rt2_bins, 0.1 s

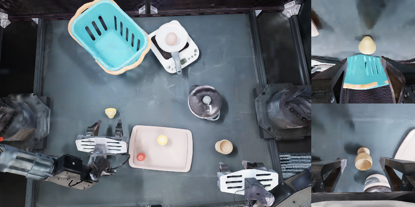R -168 -239 99, 26 -1 -97, 1 100 -1, 63. L -15 148 62, 69 -7 -72, 7 100 -2, 59. Camera -94 4 739, 20 -2 -98, -4 -100 1

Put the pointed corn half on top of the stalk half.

0 128 128 128 128 128 128 6 128 128 128 128 128 128 21
